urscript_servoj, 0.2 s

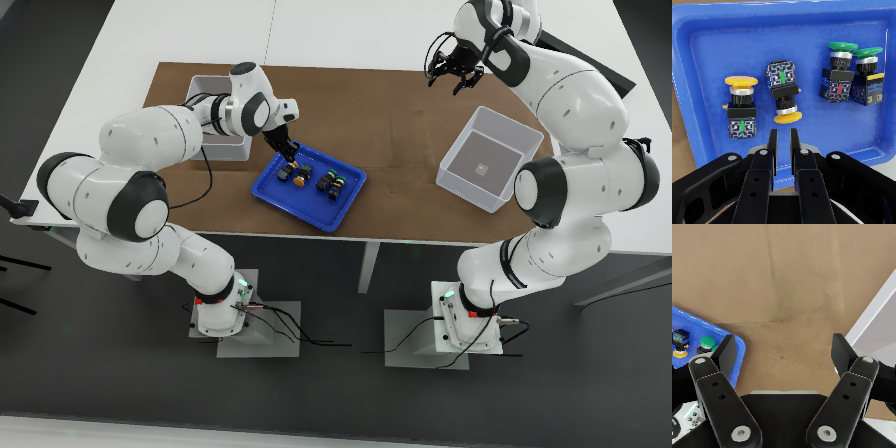R joints 3 -8 5 -109 16 105 11, 526 -261 299, 3 27 -96, -11 -96 -27, 78. L joints -28 -19 1 -144 -16 126 17, 378 198 128, -8 -22 -97, -50 -83 23, 14. Camera -301 4 1078, 43 3 -90, 5 -100 -1
servoj([0.0476, -0.1368, 0.0899, -1.9004, 0.2848, 1.8402, 0.1944]) # right
rq_move(28) # right
servoj([-0.4874, -0.3278, 0.0238, -2.5193, -0.2816, 2.2007, 0.2892]) # left
rq_move(216) # left

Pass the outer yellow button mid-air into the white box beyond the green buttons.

servoj([0.0465, -0.1368, 0.0905, -1.9004, 0.2848, 1.8402, 0.1944]) # right
rq_move(29) # right
servoj([-0.4507, -0.3977, -0.0177, -2.6189, -0.1714, 2.2413, 0.2454]) # left
rq_move(102) # left
